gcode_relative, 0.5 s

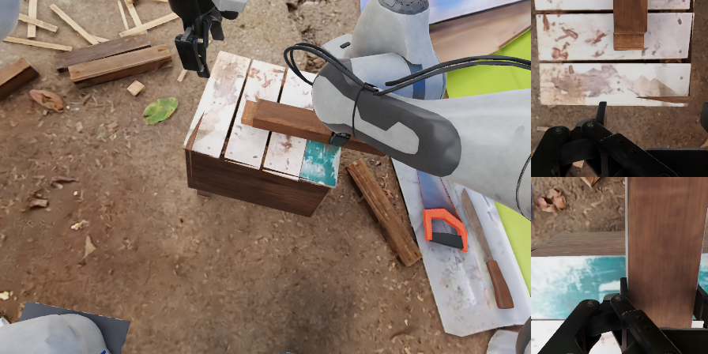R 542 -165 53, -6 -12 -99, -100 5 6, 55. L 545 118 182, -7 -29 -96, -100 5 6, 85. Camera 148 45 732, 34 -11 -93, 19 -97 18

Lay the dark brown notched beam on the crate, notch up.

T1 G91 G1 X0.0 Y0.0 Z-14.7 A0.0 B0.0 C0.0 S14.4
T2 G91 G1 X0.0 Y0.0 Z0.0 A0.0 B0.0 C0.0 S84.8
